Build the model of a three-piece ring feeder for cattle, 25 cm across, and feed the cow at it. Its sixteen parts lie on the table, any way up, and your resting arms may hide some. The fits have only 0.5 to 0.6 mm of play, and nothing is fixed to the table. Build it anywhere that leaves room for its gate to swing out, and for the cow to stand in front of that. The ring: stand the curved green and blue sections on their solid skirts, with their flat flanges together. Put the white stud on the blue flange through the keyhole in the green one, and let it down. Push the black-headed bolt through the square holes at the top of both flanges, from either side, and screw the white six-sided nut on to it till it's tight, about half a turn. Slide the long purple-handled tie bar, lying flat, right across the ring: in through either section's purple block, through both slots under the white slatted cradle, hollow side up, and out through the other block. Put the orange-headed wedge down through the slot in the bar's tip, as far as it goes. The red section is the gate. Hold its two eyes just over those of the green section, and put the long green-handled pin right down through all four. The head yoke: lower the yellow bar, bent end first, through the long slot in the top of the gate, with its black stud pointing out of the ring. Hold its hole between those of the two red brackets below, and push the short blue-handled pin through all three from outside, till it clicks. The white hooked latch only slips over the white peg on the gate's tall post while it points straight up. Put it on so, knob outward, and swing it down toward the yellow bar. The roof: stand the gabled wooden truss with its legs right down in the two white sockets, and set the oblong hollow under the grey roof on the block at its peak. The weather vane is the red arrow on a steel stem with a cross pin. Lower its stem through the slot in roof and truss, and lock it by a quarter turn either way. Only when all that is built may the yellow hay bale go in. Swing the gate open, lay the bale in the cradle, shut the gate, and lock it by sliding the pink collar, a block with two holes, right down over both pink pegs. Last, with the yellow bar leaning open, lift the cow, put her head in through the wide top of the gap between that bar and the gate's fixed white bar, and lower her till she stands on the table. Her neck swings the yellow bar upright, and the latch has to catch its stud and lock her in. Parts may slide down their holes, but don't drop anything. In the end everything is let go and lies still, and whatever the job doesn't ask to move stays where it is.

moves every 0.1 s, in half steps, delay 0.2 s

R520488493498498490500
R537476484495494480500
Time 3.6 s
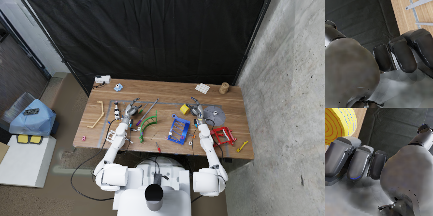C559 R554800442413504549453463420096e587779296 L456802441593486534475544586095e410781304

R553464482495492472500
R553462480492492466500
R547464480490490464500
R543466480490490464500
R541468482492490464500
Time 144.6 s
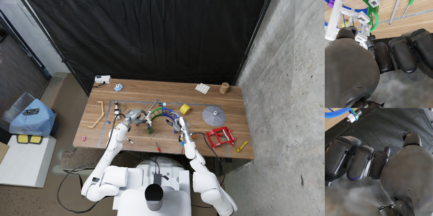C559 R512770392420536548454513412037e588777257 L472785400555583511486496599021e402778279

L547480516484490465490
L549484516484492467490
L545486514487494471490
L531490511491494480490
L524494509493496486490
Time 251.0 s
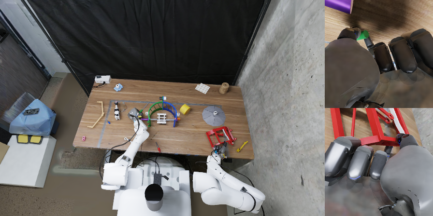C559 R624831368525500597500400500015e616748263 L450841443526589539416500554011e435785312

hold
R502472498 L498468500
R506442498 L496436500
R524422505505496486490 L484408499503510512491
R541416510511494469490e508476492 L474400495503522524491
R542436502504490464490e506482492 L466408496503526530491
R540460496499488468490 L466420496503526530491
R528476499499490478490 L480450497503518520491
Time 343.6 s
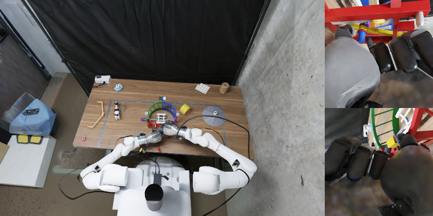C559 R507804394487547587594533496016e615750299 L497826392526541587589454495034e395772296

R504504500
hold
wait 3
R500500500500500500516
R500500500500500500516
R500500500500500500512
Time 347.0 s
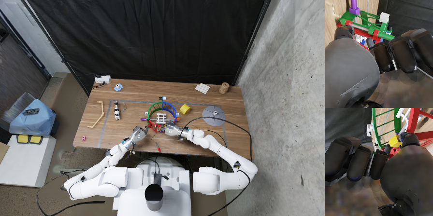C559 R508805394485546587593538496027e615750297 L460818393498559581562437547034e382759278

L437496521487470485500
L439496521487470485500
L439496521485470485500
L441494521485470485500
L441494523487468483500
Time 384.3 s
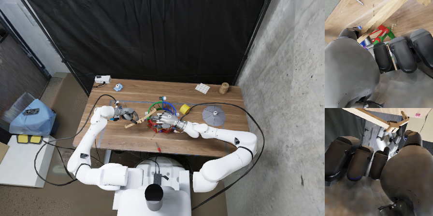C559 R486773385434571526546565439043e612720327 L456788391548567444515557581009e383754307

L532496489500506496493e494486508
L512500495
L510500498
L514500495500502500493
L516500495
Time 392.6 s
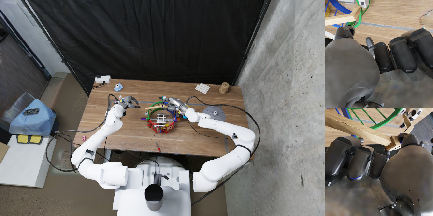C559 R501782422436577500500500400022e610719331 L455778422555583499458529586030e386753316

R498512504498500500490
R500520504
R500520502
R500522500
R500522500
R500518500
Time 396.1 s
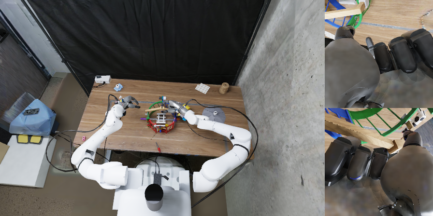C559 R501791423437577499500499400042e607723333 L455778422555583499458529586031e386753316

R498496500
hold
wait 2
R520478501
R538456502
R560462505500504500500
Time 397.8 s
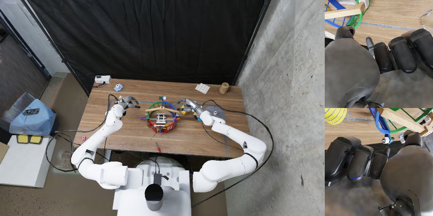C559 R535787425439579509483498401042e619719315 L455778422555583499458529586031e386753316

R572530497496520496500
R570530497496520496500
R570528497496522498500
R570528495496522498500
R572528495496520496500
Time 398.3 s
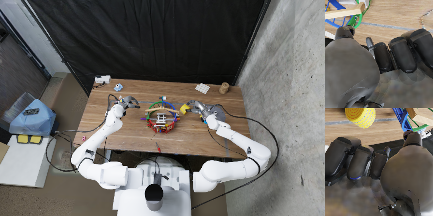C559 R553792425444581519466498406042e622719307 L455778422555583499458529586031e386753316

R572528497498520496500
R572528497498522496500
R572530495496522496500
R572530495496522496500
R570528497496522496500
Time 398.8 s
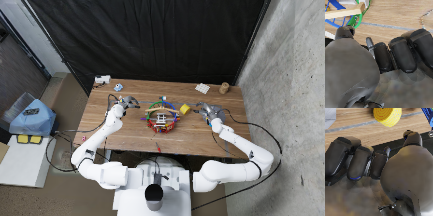C559 R571797426451583528449498414042e623719302 L455778422555583499458529586031e386753316

R572530497496522496500
R574528497496520496500
R574530497496520496500
R576528497498520496500
R574530497498518496500
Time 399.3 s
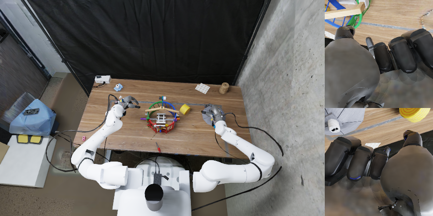C559 R588802427459584535434499425042e623719300 L455778422555583499458529586031e386753316

R574530497496518496500
R572530497496516496500
R572528499498516496500
R572530499498516498500
R564532497498512498500
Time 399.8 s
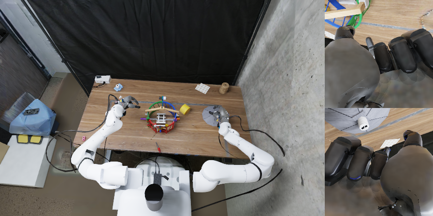C559 R606807427467586540423500436042e623720300 L455778422555583499458529586031e386753316

R556530497498508498500
R548526498498506498500
R538524498498506498500e497498516
R522518497e497494514
R510516502
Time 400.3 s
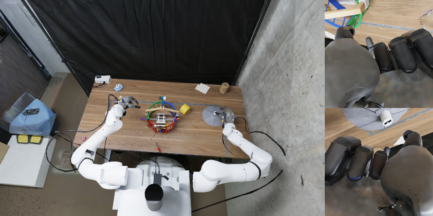C559 R619812428471586542419500442042e623722303 L455778422555583499458529586031e386753316

R506518506
R504522504
R506524500
R506522500
R504522500
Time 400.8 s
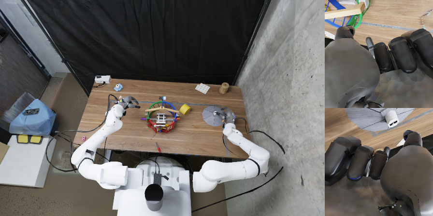C559 R620815429471586542418501442042e621722306 L455778422555583499458529586031e386753316

R504522500
R504516500e495496516
R504510498e497494512
R502502498
R502502498
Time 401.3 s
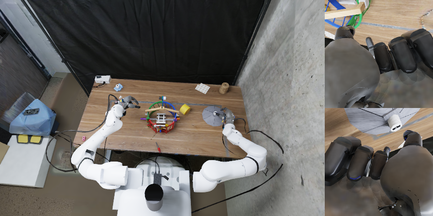C559 R620818430471586541418501442042e620723309 L455778422555583499458529586031e386753316

R502502498
R502504496
R502502498
hold
hold
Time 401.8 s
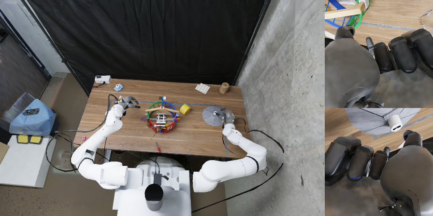C559 R621819430471586541418501442042e620722310 L455778422555583499458529586031e386753316

R498508502492494494500
R496514504483486487500
R494512510481482483500
R497510514481482483500
R497514512479482483500
R495514512479482483500
R493518514481484485500
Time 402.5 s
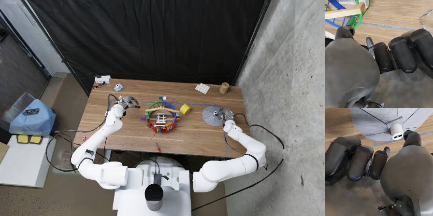C559 R619823431479595522428500431042e619720315 L455778422555583499458529586031e386753316

R495520516485488487500
R496514510492492490500
R496512506496496496500
R496516504e489502519
R494518504
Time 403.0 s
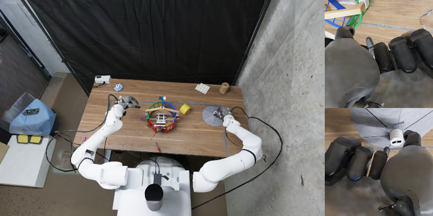C559 R618827434487599510434498425042e616719321 L455778422555583499458529586031e386753316

R496514504
R498512506
R496516504
R494512504
R496506502500498500460
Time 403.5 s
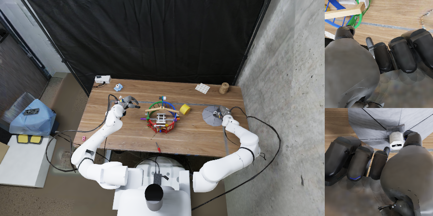C559 R617830435487599509434498425042e614720324 L455778422555583499458529586031e386753316

R496502502500500500460
R498502500500500500479
R496502500500500500479
R496502500500498500479
R496502500
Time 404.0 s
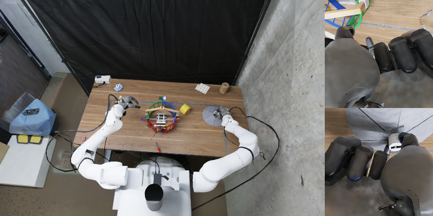C559 R617831435487599509434498425024e613721325 L455778422555583499458529586031e386753316

hold
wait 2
R496472498
R492444498
R476412503502492500490
R460396506504484502490
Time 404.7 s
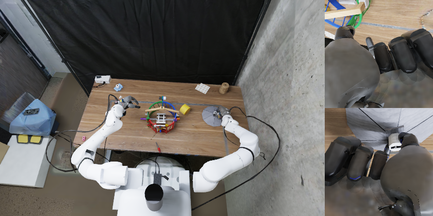C559 R616828434487599507435497424024e615718323 L455778422555583499458529586031e386753316

R442394503504478502490
R438398501504476502490
R424408499502472502490
R418416498502470502490
R422434498504472502490
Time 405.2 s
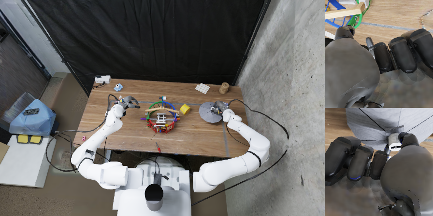C559 R602806433485599505452497413024e619708315 L455778422555583499458529586031e386753316

R432448499504476502490
R440458497502478500490
R438458497502476500490
R434458497502474502490
R436462499502474502490
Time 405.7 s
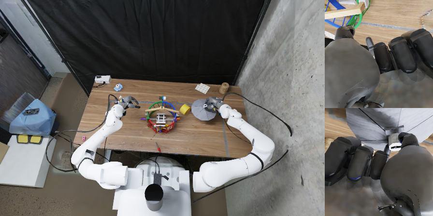C559 R584794431484599502473498404024e620704314 L455778422555583499458529586031e386753316

R438460501502474500490e489472521
R438458501502476500490e487470523
R444462501502476500490
R444466499502476500490
R442464499502476500490
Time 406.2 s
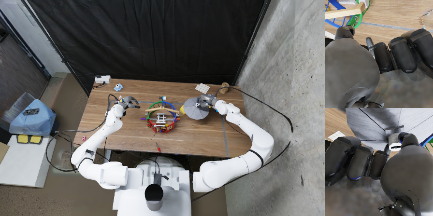C559 R567786429483598498496497400024e618699318 L455778422555583499458529586031e386753316

R442462501502476500490
R442462503502476500490
R440462501502476500490
R440466499502476500490
R438464499502476500490
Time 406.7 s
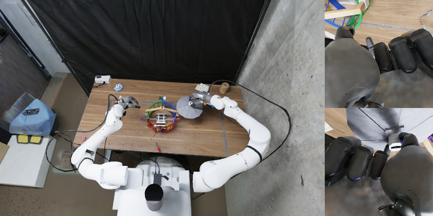C559 R552779428484599494518497402024e614696324 L455778422555583499458529586031e386753316

R436464499502476502490
R436464499502476502490
R438466499502478500490
R436464499502478500490
R432464499502478502490
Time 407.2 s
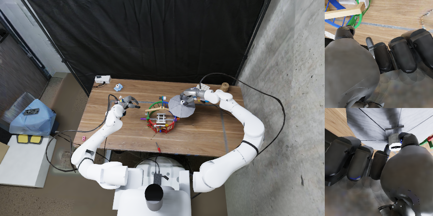C559 R536771426485598492538498408024e608693332 L455778422555583499458529586031e386753316

R432468499502478502490e469506533
R432474499500480500490e467508534
R430474499500482500490
R426486497502482502490
R426502497502482502490
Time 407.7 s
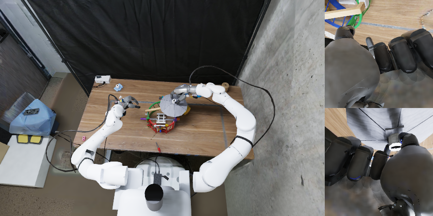C559 R519765424487598488555498417024e599693340 L455778422555583499458529586031e386753316

R440510497500486502490
R454516500500490500490
R466520502502494500490
R472522499502494500490
R478518501
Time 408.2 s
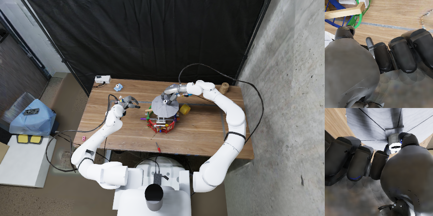C559 R505768423488598488565498424024e591695347 L455778422555583499458529586031e386753316

R486508503
R494508504
R498510504
R498512502
R498512504
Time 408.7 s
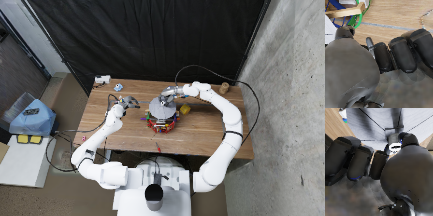C559 R501772423488599488566498425024e589698349 L455778422555583499458529586031e386753316

R500514504e498516504
R500514504500500502490
R500506504
R500500504
R500496504
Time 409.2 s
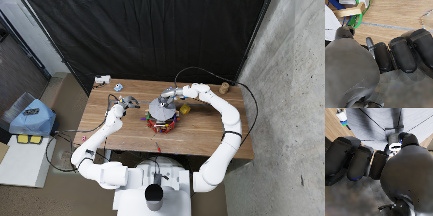C559 R501776423488598487566498425024e588700350 L455778422555583499458529586031e386753316

R500494504
R500494504
R500494504
R500496504
R500496502
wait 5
R498506502500498498490
R498512504502498496490
R498518502
R498520500
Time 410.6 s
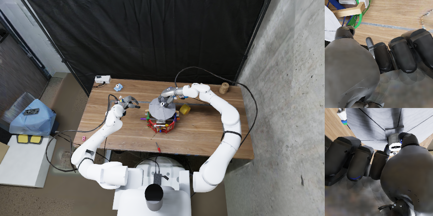C559 R501776424488599488567499425024e588701350 L455778422555583499458529586031e386753316

R500522498
R500522498
R502518498
R502518498
R502520500
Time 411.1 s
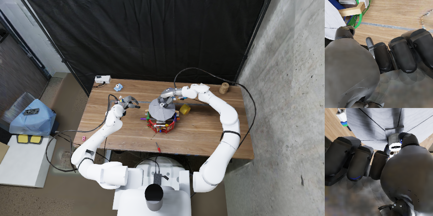C559 R500779424489599489567499426024e587702351 L455778422555583499458529586031e386753316

R502516498
R502516496
R500518498
R502516498
R502512496
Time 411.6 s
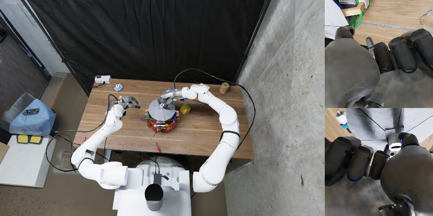C559 R500781424489599489567499425024e586703351 L455778422555583499458529586031e386753316

R502508496
R500506496
R502506498
R502506498
R502506498
R502506498
R502506498
R502506498
R500504498
R500504498
R500504498
R502504498
R502504498
R500504498
R500504498500500498528
R500504498500500498528
R500504498500500498521
R498494500
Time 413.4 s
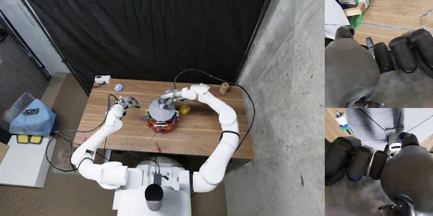C559 R501783424490599488566498425043e586704351 L455778422555583499458529586031e386753316

R498494502
R498494502
R500496502
R500496502
R500496502
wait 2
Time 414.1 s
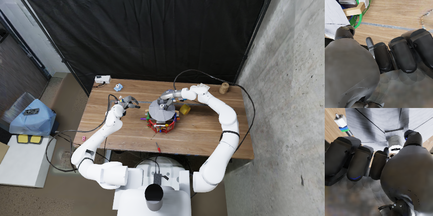C559 R500783423490599489567498425045e586703351 L455778422555583499458529586031e386753316

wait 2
R502470502
R506440506
R505440482506488494500
R502462454511476485500
R497488440513470479487
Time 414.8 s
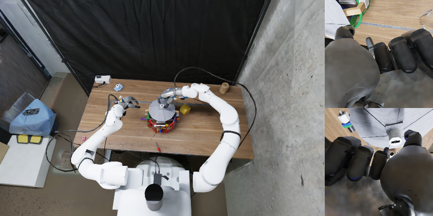C559 R502775423492599490568498427045e587699350 L455778422555583499458529586031e386753316

R497504442515472477487
R498512448515472477494
R496514450515472479500
R496516454517472479500e502480494
R496518454519474479500
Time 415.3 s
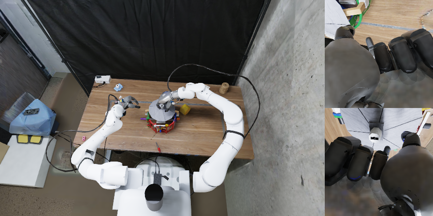C559 R502775410512599504583492446035e588690348 L455778422555583499458529586031e386753316

R494516456519474481500
R492514458519472483500
R494518460519472483500
R496520458519472483500
R496522458521472483500
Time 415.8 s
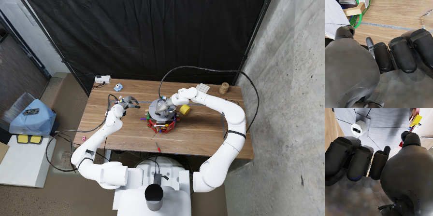C559 R501780400526593526592484464035e588686346 L455778422555583499458529586031e386753316

R494522460521472485500
R494524458521472487500
R496526456524472489500
R498528454524472491500
R500530452524472493500
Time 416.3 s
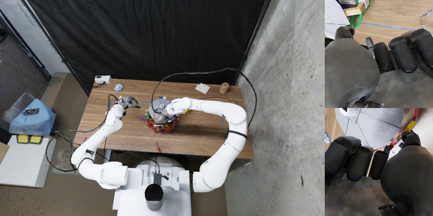C559 R501785392528581552596478483035e589683345 L455778422555583499458529586031e386753316

R500534450524474497500e530524489
R500536446526476501500e536534488
R499546436524482509500
R499552428523488515500
R502560420517490519500
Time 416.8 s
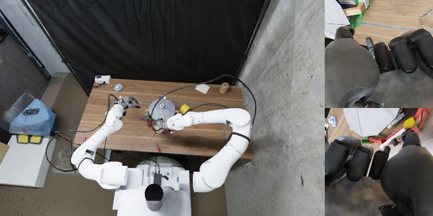C559 R500792383514562577598479499035e596689341 L455778422555583499458529586031e386753316

R502562416509490524500
R505550436501494516500
R508546446501500520500
R500538454509504528500
R507556434505516528500
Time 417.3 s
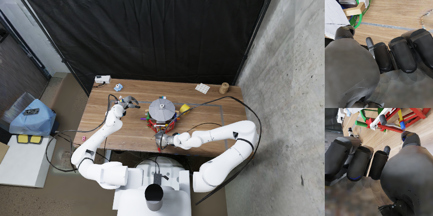C559 R499800371498551586600497505035e608707333 L455778422555583499458529586031e386753316

R507564424505524524500e516618457
R502568418507510516500
R502570416510494510500
R505560434512492507500
R507564436516486503500
